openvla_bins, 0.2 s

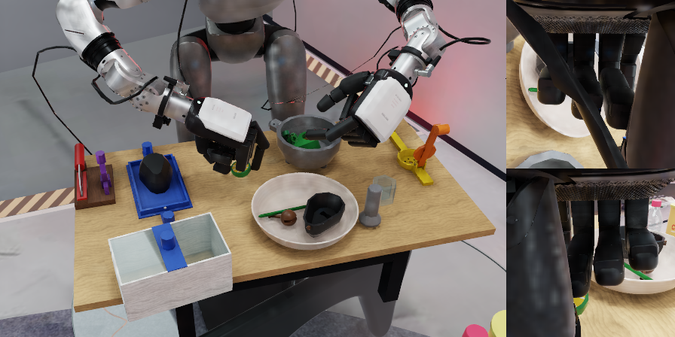R -24 -2 1063, 14 70 70, 99 -5 -15, 37, tips 6 83 207, -10 172 199, -14 78 131, -32 79 122, -51 87 115. L 119 -88 1008, -90 -12 43, 36 -76 54, 54, tips -53 -82 192, -71 -187 184, -50 -79 119, -66 -78 108, -83 -83 96. Camera 874, 0 -79 -62

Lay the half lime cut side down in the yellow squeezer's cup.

126 123 126 138 154 124 79 128 128 128 128 128 128 128 128 128 128 128 128 128 128 128 118 133 127 117 140 131 152 128 128 128 128 128 128 128 128 128 128 128 128 128 128 128
